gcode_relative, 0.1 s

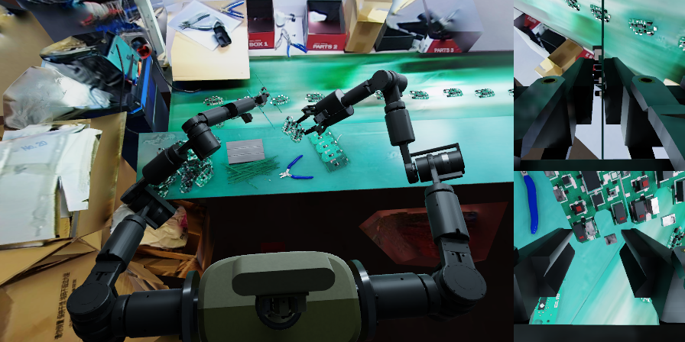R 611 -173 145, 9 54 -84, 74 53 42, 38. L 656 -12 262, 60 -58 -55, 16 76 -63, 7. Camera -8 44 1184, 40 -3 -92, -6 -100 0

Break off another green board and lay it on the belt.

T1 G91 G1 X0.0 Y0.0 Z0.0 A0.0 B0.0 C0.0 S32.3
T2 G91 G1 X21.6 Y5.8 Z-9.6 A-4.0 B3.5 C4.6 S0.0
